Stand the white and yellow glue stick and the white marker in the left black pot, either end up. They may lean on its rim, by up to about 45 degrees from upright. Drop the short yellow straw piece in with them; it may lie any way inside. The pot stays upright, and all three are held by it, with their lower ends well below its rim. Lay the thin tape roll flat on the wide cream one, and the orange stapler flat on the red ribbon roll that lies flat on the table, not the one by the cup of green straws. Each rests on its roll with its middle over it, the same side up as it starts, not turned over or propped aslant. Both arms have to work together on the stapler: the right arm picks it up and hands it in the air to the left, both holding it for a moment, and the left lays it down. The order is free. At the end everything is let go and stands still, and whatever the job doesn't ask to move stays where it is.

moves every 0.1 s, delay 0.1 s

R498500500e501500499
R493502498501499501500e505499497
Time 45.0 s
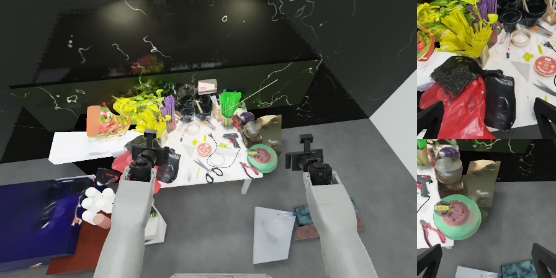C555 R595683363511564576599484499090e582648213 L446678367495561579599515495089e450648216 E500555

R487505496502498501500e511498494
R477510493501497502500e516497490
R475517486500497503500e521496487
R474521481501497503500e525495484
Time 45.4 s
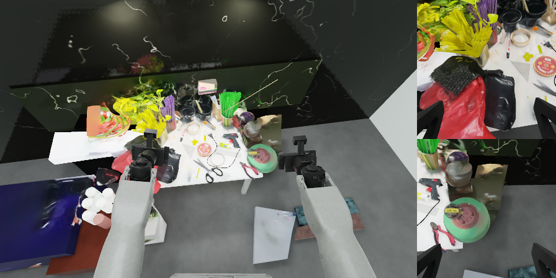C555 R587684362507562578599487501090e585648211 L446678367495561579599515495089e450648216 E500555

R472527474500497504500e529493482
R471534465497498505500e532492481
R474540457495499505500e534490480
R478543449494501505500e535488479
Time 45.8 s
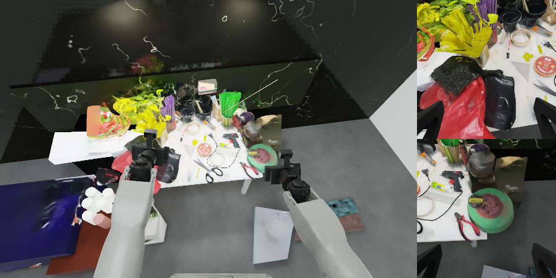C555 R572695352500562579600495504090e595645204 L446678367495561579599515495089e450648216 E500555

R483548440492502505500e536486479
R489552431489504504500e536484479
R496553424487505503500e536483480
R503551420486506502500e535482481
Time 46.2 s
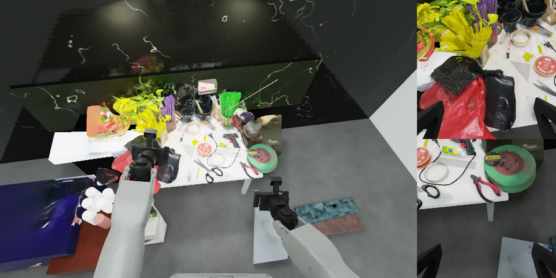C555 R562714329497570571600505499090e607641197 L446678367495561579599515495089e450648216 E500555

R510548417485507500500e533481483
R514544417485507499500e530481485
R517538421486507498500e527482487
R519530428487506497500e524484489
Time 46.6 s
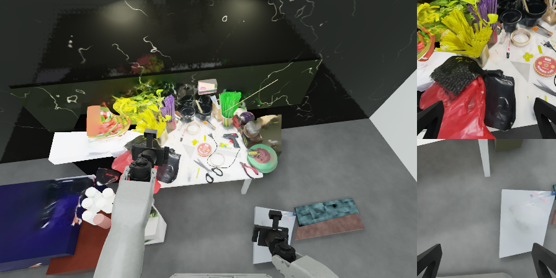C555 R562732296502583556599506487090e618635190 L446678367495561579599515495089e450648216 E500555

R519523439488505497500e520486492
R516516453491504497500e515489494
R512509471495503498500e510493497
R507503489e506496499
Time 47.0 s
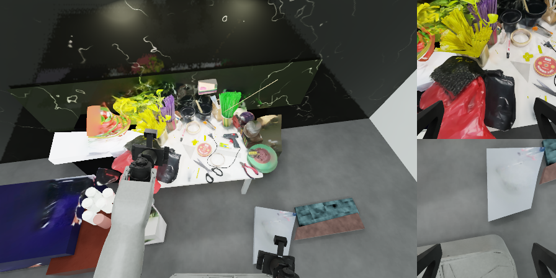C555 R567741274508590543598501480090e624630187 L446678367495561579599515495089e450648216 E500555

R504500497
R503500497
R503500498
R503500498
R502500498
